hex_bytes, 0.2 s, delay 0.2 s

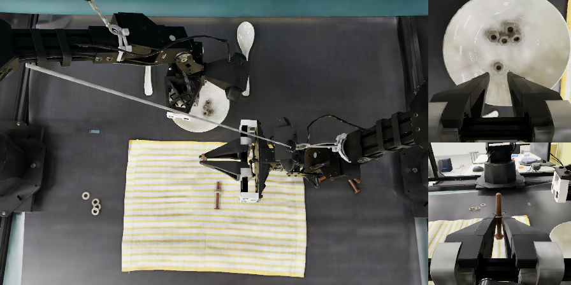R -17 695 164, -100 -3 1, 1 4 100, 4. L -62 757 318, 1 100 0, -17 0 -99, 20. Camera 797, -1 96 27, 100 1 0

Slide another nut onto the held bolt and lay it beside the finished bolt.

800800800800800800FFF8007F9845800800800AD2
